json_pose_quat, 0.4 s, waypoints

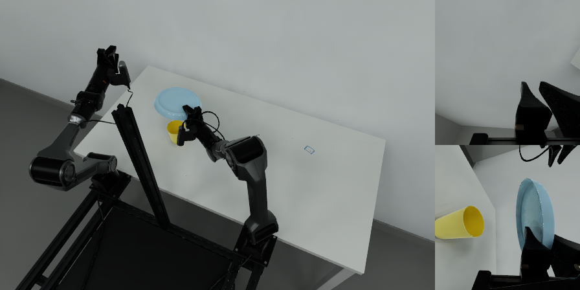R 295 109 205, 55 83 3, 16 -14 98, 17. L 294 373 385, 96 26 7, 6 6 -100, 28. Camera -368 -322 1069, 53 24 -81, 41 -91 0
{"right": {"position": [0.295, 0.109, 0.205], "rotation": [0.134, 0.269, 0.641, 0.706], "gripper": 0.017}, "left": {"position": [0.294, 0.373, 0.385], "rotation": [0.593, -0.532, 0.425, -0.431], "gripper": 0.028}}

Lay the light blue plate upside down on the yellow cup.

{"right": {"position": [0.271, 0.120, 0.163], "rotation": [0.175, 0.223, 0.689, 0.667], "gripper": 0.000}, "left": {"position": [0.290, 0.375, 0.380], "rotation": [0.585, -0.541, 0.424, -0.430]}}
